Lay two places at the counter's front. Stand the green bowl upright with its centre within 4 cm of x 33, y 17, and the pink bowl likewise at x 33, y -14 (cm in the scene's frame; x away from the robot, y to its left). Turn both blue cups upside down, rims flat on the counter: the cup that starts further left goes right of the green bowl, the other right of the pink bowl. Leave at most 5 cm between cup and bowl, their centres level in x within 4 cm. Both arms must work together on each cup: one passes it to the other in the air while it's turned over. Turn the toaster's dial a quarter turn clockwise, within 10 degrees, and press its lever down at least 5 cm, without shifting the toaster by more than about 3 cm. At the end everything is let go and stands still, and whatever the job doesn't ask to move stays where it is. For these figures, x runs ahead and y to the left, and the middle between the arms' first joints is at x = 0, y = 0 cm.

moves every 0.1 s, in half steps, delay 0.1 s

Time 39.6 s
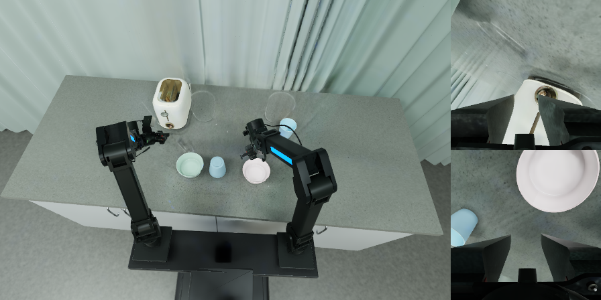C561 R541737381508592538410523464040 L435753408552559562415546527030

R530494533492496502500 L497506512508500492500
R534496542492496502500 L495506512510500490500
R545494554492498502500 L495510512509500488500
R530498535494498500500 L494506510508500492500
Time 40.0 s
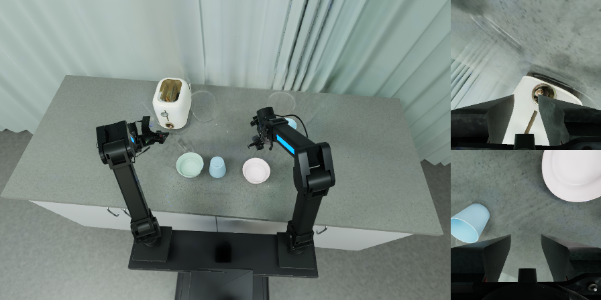C561 R549735390508593536409522464040 L434755410555552565418549529030

R526502533492496502500 L497504512508500492500
R530504543490496502500 L495506516511500487500
R532504541492498502500 L497510512510500490500
R532508535492500502500 L497510514511500487500
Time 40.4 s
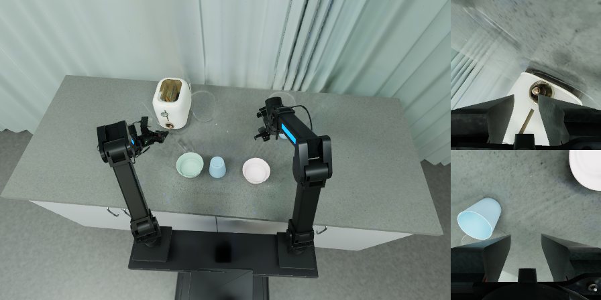C561 R555734399508594533409521464040 L433756413558545568421552532030

R528512537490498502500 L497508520513500485500
R530514539490498502500 L497508516509498488500
R530516533488498503500 L497506512506498494500
R523516525488500505500 L498502508
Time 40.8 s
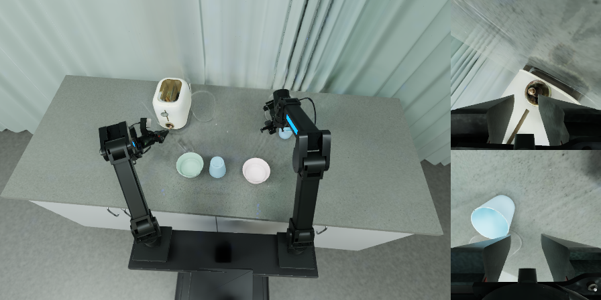C561 R562735408509595529409520464040 L433758416560537571425555536030

R515518519488500505500 L500504502
R511518516488500505500 L500504500
R511518514488500505500 L500504500
R511520512488500505500 L502506498
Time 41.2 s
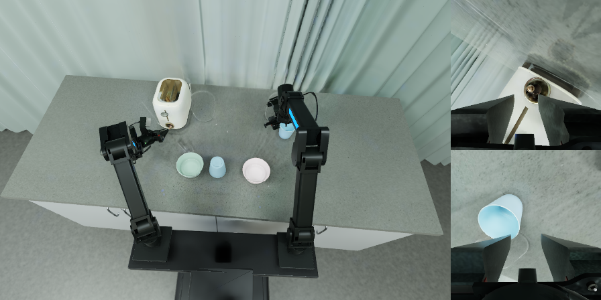C561 R566737413509597524408517465040 L432757417560535572425555536030

R508520508488500503500 L502506498
R502518502490498502500 L500504498
R500516500492498504500
R502516502494498504500
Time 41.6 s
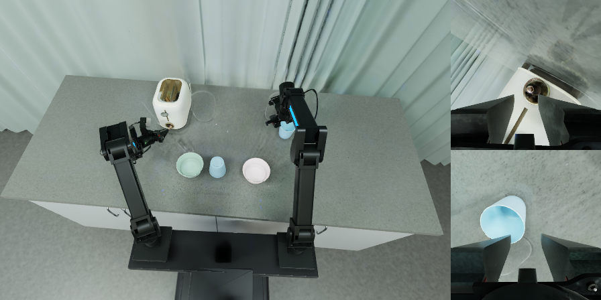C561 R568740415509598520407515465040 L432758416560535572425555536030

R502518504492500504500
R500516500492500502500
R498516496494498502500
R498518496496498504500
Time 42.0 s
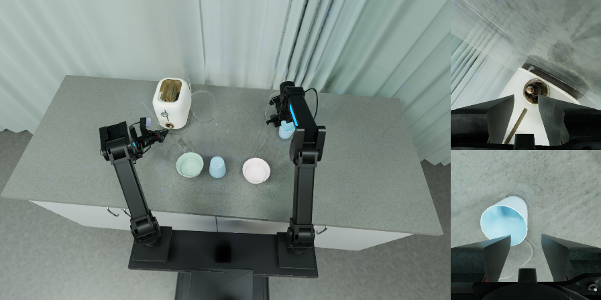C561 R569742416508598517407514465040 L433758416560535572425555536030

R498514498
R498514498
R496510498
R496508498
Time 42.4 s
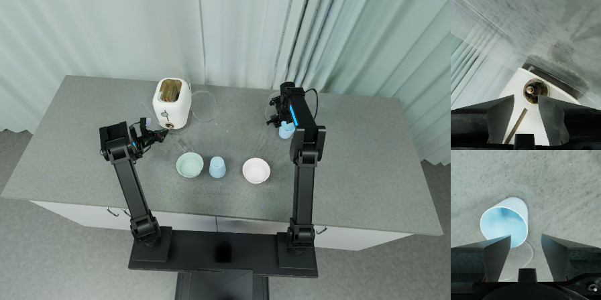C561 R569742416508598517407514466040 L433758416560535572425555536030

R496508498
R496506498
R498506496
R498504498
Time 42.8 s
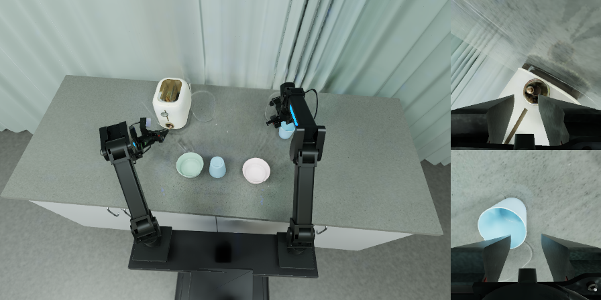C561 R569743416507598516407512465040 L433758416560535572425555536030

hold
hold
hold
hold
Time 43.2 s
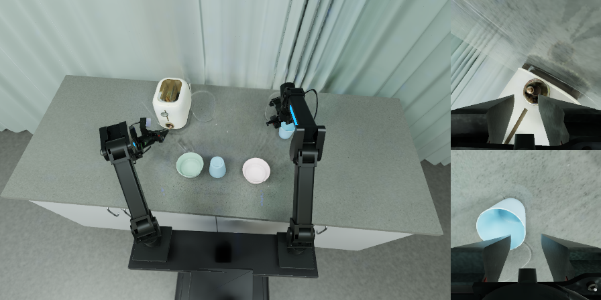C561 R569744416507599516407512465040 L433758416560535572425555536030

R500508500 L504504504
R500518502 L508506508
R500534504 L515510517
R502544506 L519512525
R502542508 L517512525
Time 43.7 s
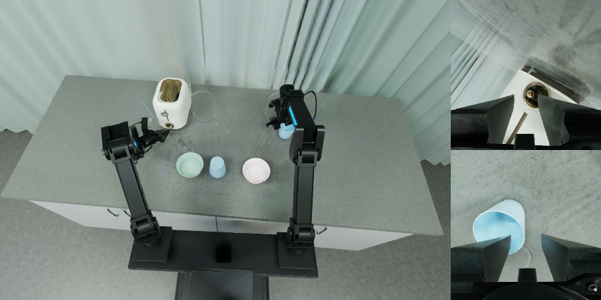C561 R569749416506599515407512465040 L435760418561535571425556536030

R502536508 L515510523
R502524506500500500461 L511506518500498500470
R502516506500500500461 L507504512500500500470
R500506504500500500474 L504502506500500500482
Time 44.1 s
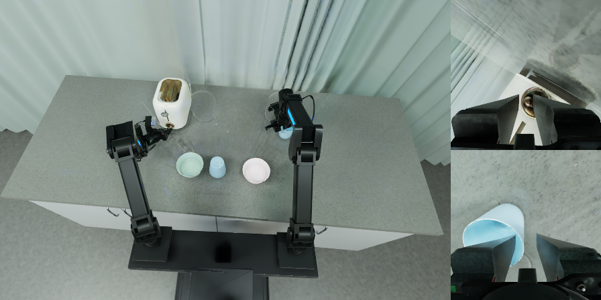C561 R569754417506599515407511465007 L436762421560536572425556535011

R500502502502500500494 L508498504502502500490
L508498504502502500490
L508498504502502500490
L508498504506500506490
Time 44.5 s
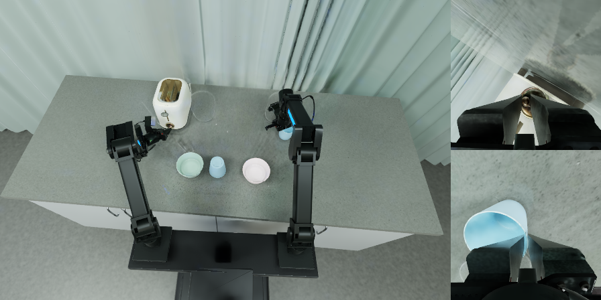C561 R569754417507599516407512465004 L436762421560535572425556535011

L508498504511496512490
R498484500 L504498504521492523490
R498466500 L502500504526492533490
R482446495501504512497 L502500504528494539490
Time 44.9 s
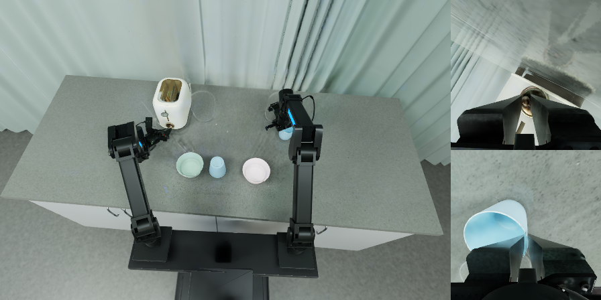C561 R569753417506599515407511464004 L436762422553534578418543537011

R463434490503506524497 L502500504526496541490
R445434484506508534497 L502500504522498539490
R435444481508508536497 L502500502520500539490
R445462484505508530497 L502498502513500531490
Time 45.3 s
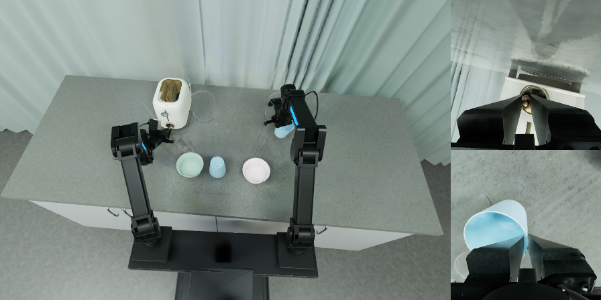C561 R563744414492598516405498468004 L436763422545534583411521540011

R441464487507508530497 L502498502511502532490
R435460485508510534497 L504500502512504536490
R443462489507508530497 L504498502509504530490
R438460491507508530497 L502498502507504532490
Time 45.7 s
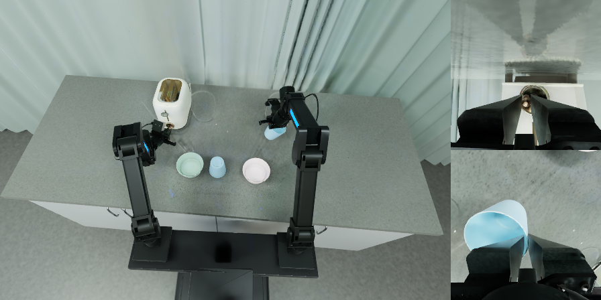C561 R552739410475595519406481472004 L436763422538536585409501541011

R435462485507508532497 L504498502506504536490
R441466489507506530497 L504500500503504532490
R438464491507508532497 L502500500502504534490
R435462487508510536497 L504500500502504538490
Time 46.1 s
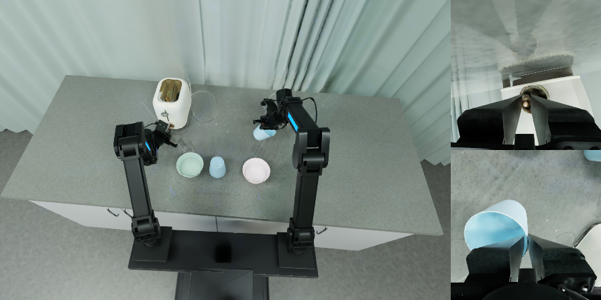C561 R541735407459588522410464476004 L435763422531541586411482541011

R446466490507506530497 L504500500501504532490
R446464494510506534497 L504500500498504534490
R446466492510510538497 L504500500496504538490
R442464491510510544497 L502502500494500544490
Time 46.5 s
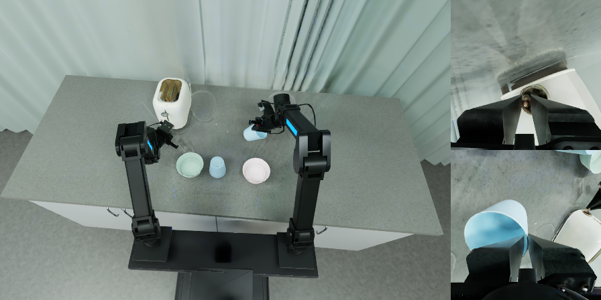C561 R532732403444578527417448480004 L435763422523547585417464542011

R444460495512510547497 L502502500494498546490
R454462498512510547497 L502502500490496547490
R460462500512512547497 L502502500490496547490
R464464502512510547497 L502502500488494547490
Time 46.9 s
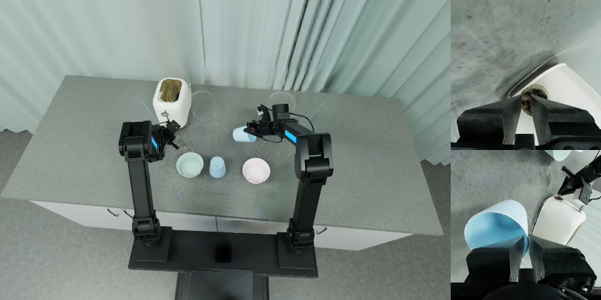C561 R523730400427560534433428484004 L434763422506554584429443542011

R468462503512510547497 L500502500488492545490
R470462505514510547497 L500502500488490543490
R472466503512510545497 L500502500488488543490
R472468501512510545497 L500504500490490535490
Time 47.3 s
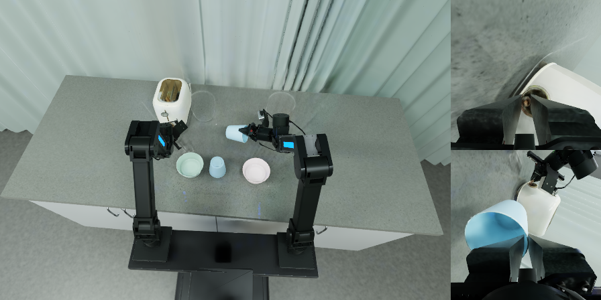C561 R518727399417536542455412485004 L434763422485558580445428542011

R474464501512508543497 L500504500493492526490
R476466501512506538497 L506502500497498512490
R480466501509506530497 L506502500
R488474501507504518497 L506504500498504500517
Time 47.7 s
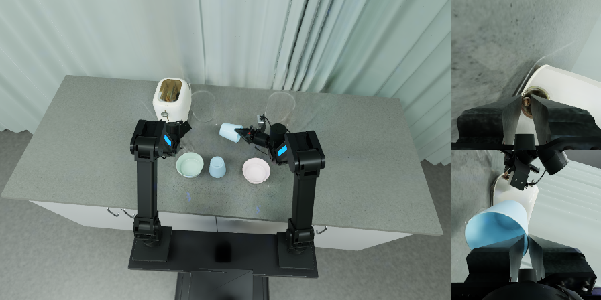C561 R514725398413514547476404483004 L434763422472557577454421542011

R498480504506504508497 L506502500498504500517
R502486506506504502497 L506502500498502500514
R502490506
R502490506 L501488488
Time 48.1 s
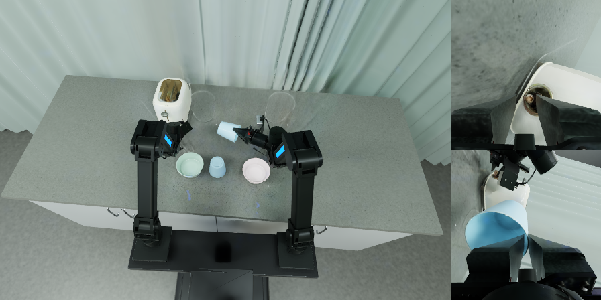C561 R513723398413508548481403482004 L435763422474558577455422543025

R502490506 L505478476
R502492504 L510458463502498496496
R500492502 L512446459504496490500
R500494502 L509432470507492478483
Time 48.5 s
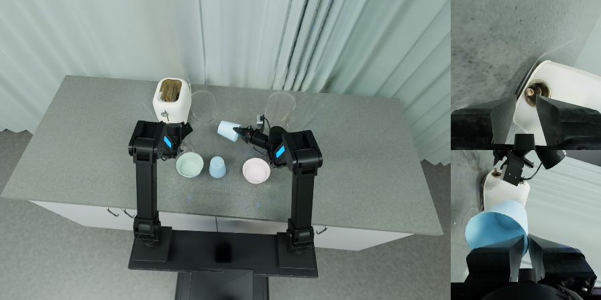C561 R513723398413508549481404481004 L437759416474559577454423544024

R500496502 L505426480509490468485
L503442488507492472492
L496448496507490470490
L496446500506488464490
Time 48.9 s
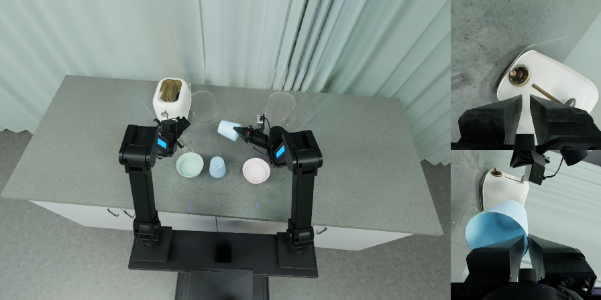C561 R513722398413508549481404481004 L438746413480559579441429538006

L492440508508486456500
L493444512510486453500
L493458512508486454500
L493464514508488456500
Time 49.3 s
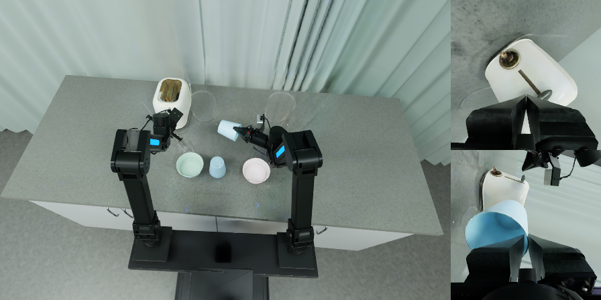C561 R513722398413508549481404481004 L436737415488559580422445529000

L493468518510488455500
L493472518512486455500
L495474520512486455500
L495476522512488457500
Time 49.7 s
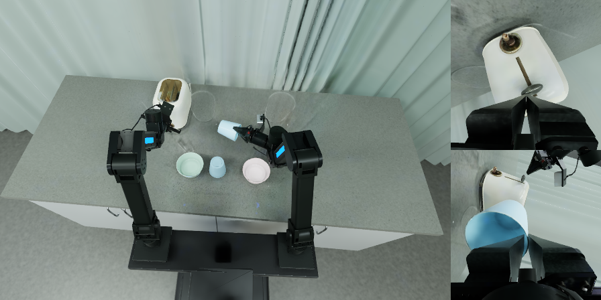C561 R513722398413508549481404481004 L435733418498557582408467520000

L495482518509492470500
L497488516507492474500
L497488516507492476500
L495488518509492474500
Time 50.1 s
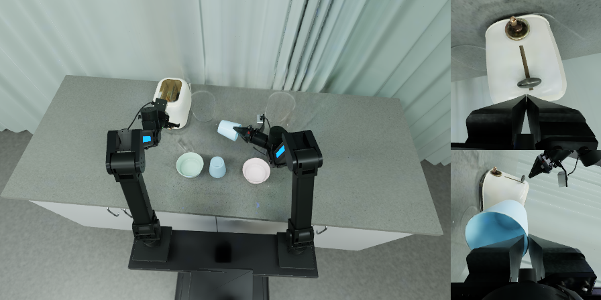C561 R513722398413508549481404481004 L435731420504553585402485514000

L495490514507494480500
L497490514505494484500
L499488516505494484500
L497490514506496490500
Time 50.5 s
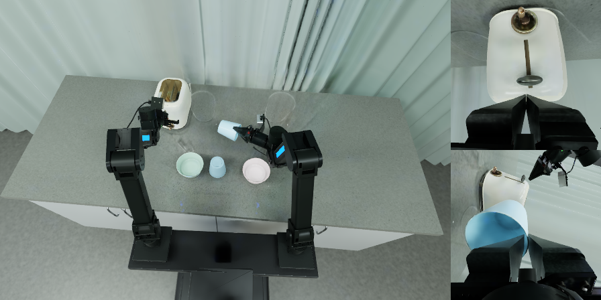C561 R513722398413508549481404481004 L435730423507551586401497510000

L496492508504498494500
L496492504
L496492504
L496494502
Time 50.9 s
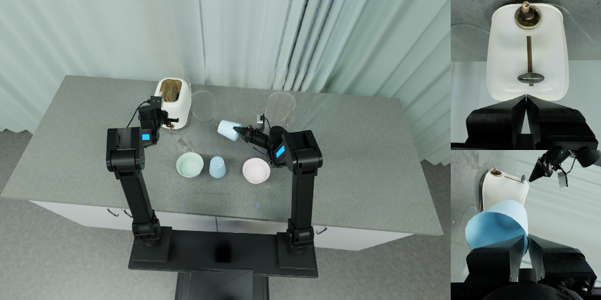C561 R513722398413508549481404481004 L435730424508549587400500509000

L494494502
L496496502
L498496502
hold
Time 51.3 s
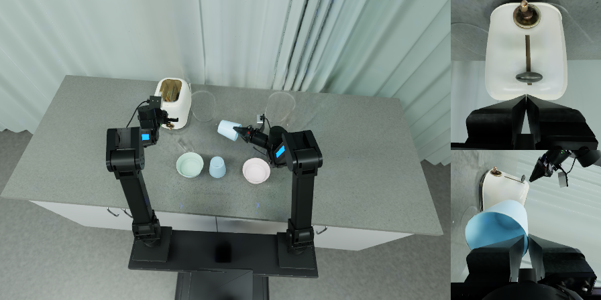C561 R513722398413508549481404481004 L435729424508549587400501509000

hold
hold
L500504500
L500508500
L498522498
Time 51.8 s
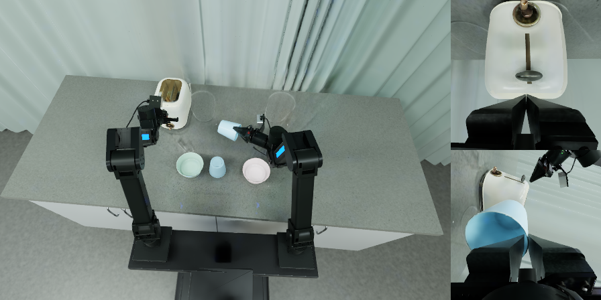C561 R513722398413508549481404481004 L435729424508548587400500509000

L498536498
L498546496
L500546498
L500550496
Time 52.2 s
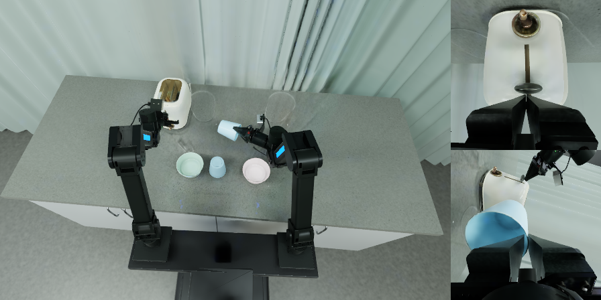C561 R513722398413508549481404481004 L434735425508547588400500509000

L498560494
L500564494
L500562492
L498550492
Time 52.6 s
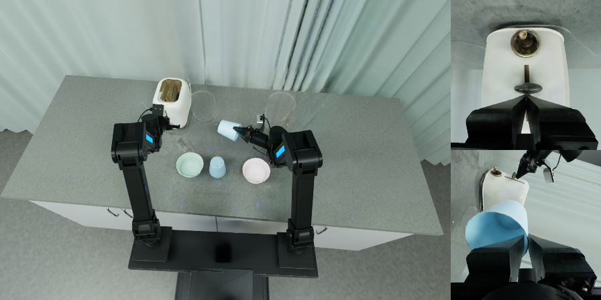C561 R513722398413508549481404481004 L434743425508547588400500509000

L498542492
L500530492
L500524492
L498518492
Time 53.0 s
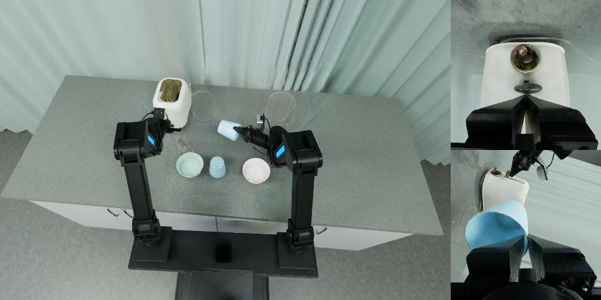C561 R513722398413508549481404481004 L434748425508547588400500509000

L500516492
L497506484
L497498476
L496478458494498500514
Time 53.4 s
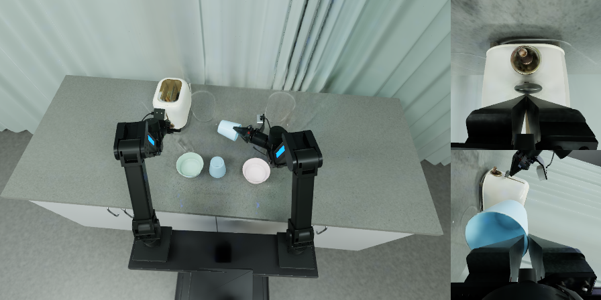C561 R513722398413508549481404481004 L434748424508547588400501509000

L496458448496500500507
L514454447493502488540
L532464448489504476535
L556480453487504469540
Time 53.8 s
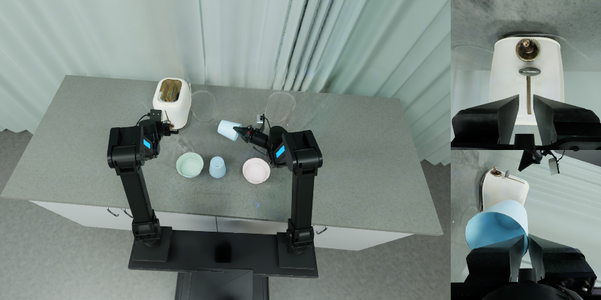C561 R513722398413508549481404481004 L435740415510549587400505509026

L570486459485504469540
L568492465485504471531
L567492467487504471520
L569494467487504469510
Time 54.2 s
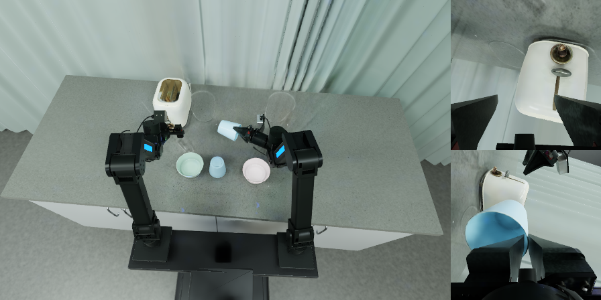C561 R513722398413508549481404481004 L447736409521552583403524510075

L567494469487504471505
L569492473487504471500
L573494473485504471500
L567496475487504473500
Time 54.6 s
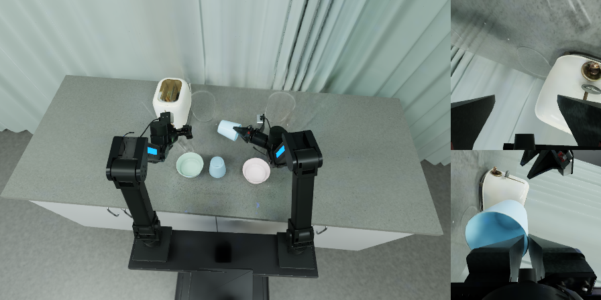C561 R513722398413508549481404481004 L459734404533552578410542510080

L567496475487504469500
L571494475484504465500
L553492484489504472500
L545492488489504472500
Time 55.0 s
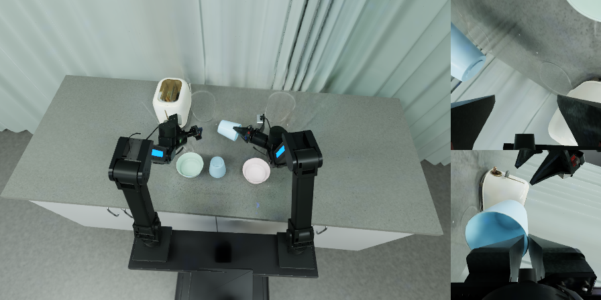C561 R513722398413508549481404481004 L472733400546551573420560508080

L547494488486504467500
L555496487484506459500
L552496490484506457500
L542494494484506457500
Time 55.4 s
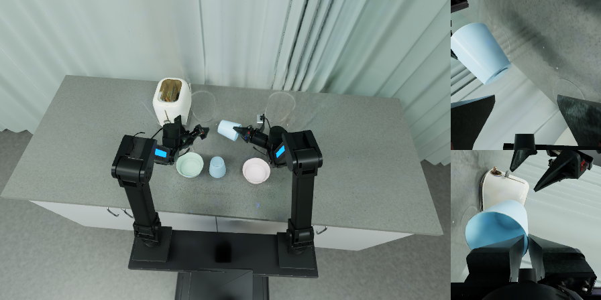C561 R513722398413508549481404481004 L481732398558546567435576504080

L538492494484506457500
L534494496484506457500
L532494497486506459500
L530494499486506459500
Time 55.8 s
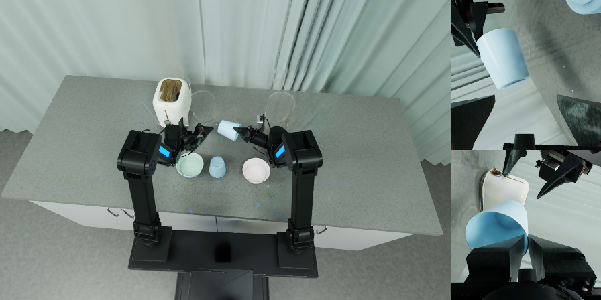C561 R513722398413508549481404481004 L488732397573534560461592496080

L526492499486506463500
L518494499491504472500
L516494499493504476500
L516496501493504478500
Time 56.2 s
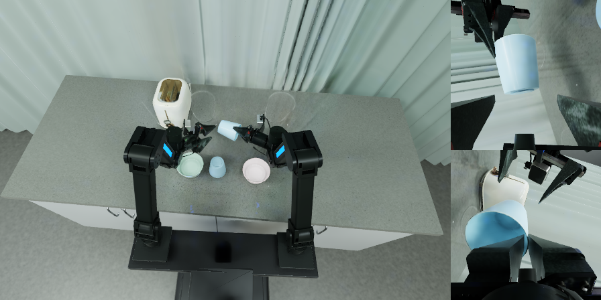C561 R513722398413508549481404481004 L492731397580522556480597490080

L518498501491504478500
L514498499493502484500
L510500500496502490500
L510500502498502492500
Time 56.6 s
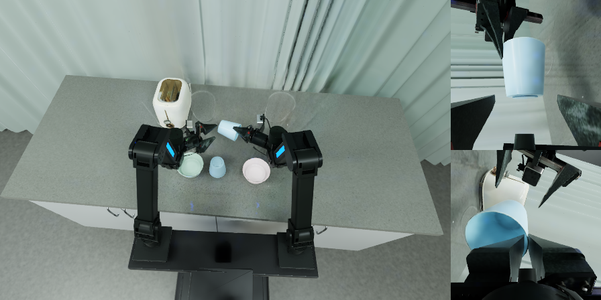C561 R513722398413508549481404481004 L494730398582517554490598486081

L508502500
L504504498
L502504498
L502504496
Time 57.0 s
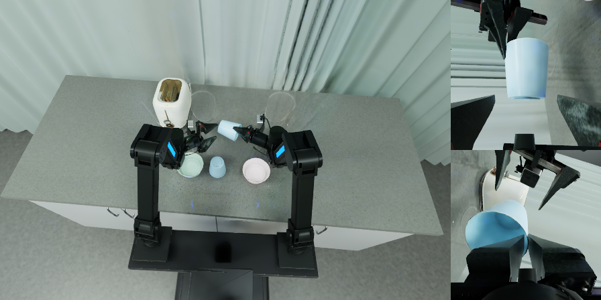C561 R513722398413508549481404481004 L495730398583514554493599485081

L502504496
L502504496
L500504498
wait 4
L504500504
L508500506
L517502511
L523504517
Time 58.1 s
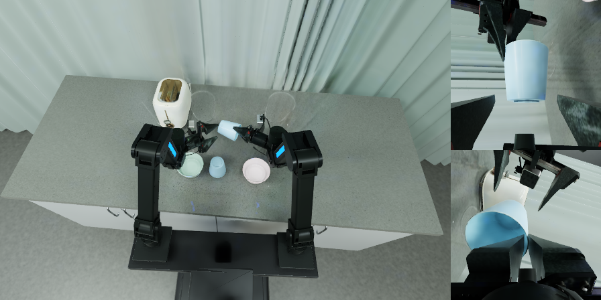C561 R513722398413508549481404481004 L496730398584514553492599486081

L523506519
L521506517498500500500
L519506515
L519506515
